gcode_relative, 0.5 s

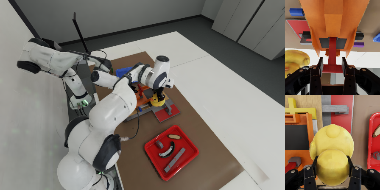R 562 -108 249, 1 0 -100, 1 -100 0, 56. L 449 31 250, 71 0 -70, -2 100 -3, 42. Camera 245 -528 951, 26 55 -79, 90 -43 0

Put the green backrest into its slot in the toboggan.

T1 G91 G1 X-1.4 Y57.6 Z20.4 A0.0 B0.0 C0.0 S16.3
T2 G91 G1 X-22.9 Y47.8 Z-10.2 A-6.5 B4.3 C4.9 S42.1
